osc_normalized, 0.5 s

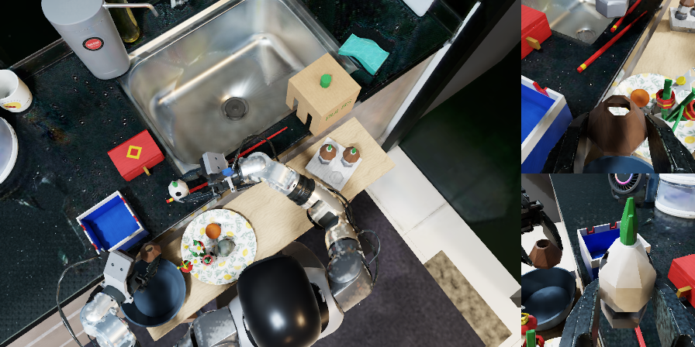R 307 123 139, 7 99 -10, 100 -7 0, 38. L 205 235 98, 60 -66 -45, -73 -68 3, 43. Camera 4 45 1070, 29 -10 -95, -33 -95 0

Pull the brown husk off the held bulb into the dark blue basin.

[0.005, 0.005, 0.099, -0.005, 0.014, 0.129, 1.00, -0.180, 0.140, -0.322, 0.185, 0.174, 0.001, 1.00]
